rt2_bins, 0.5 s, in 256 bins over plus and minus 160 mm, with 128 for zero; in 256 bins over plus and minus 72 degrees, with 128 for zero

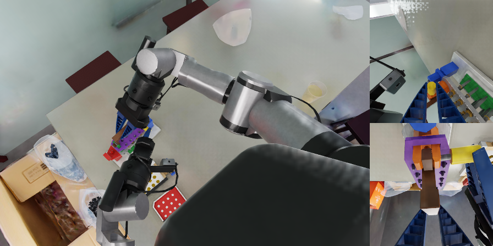R 463 -1 150, -6 70 -71, -100 -9 0, 18. L 425 -77 110, 57 -69 -44, -8 48 -87, 14. Camera 142 -1 886, 28 -23 -93, -64 -76 0

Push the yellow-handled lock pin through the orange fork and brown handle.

0 128 128 128 128 128 128 247 135 128 128 128 128 128 255
